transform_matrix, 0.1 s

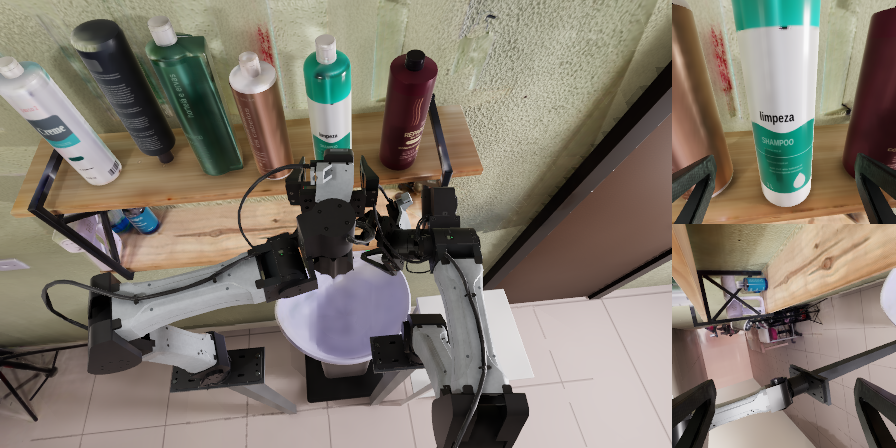R 175 -102 229, 32 82 -47, -14 -45 -88, 98. L 241 -63 405, 100 -7 -1, -7 -100 0, 98. Camera -159 -43 884, 51 -3 -86, -9 -100 -2
right matrix: 0.935 -0.144 0.325 0.175 -0.355 -0.446 0.822 -0.102 0.026 -0.883 -0.468 0.229; gripper: 0.098
left matrix: 0.011 -0.075 0.997 0.241 -0.005 -0.997 -0.075 -0.063 1.000 -0.004 -0.012 0.405; gripper: 0.098

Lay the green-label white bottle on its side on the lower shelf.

right matrix: 0.935 -0.144 0.324 0.175 -0.354 -0.445 0.823 -0.102 0.026 -0.884 -0.467 0.229
left matrix: 0.011 -0.075 0.997 0.241 -0.008 -0.997 -0.075 -0.063 1.000 -0.007 -0.012 0.405
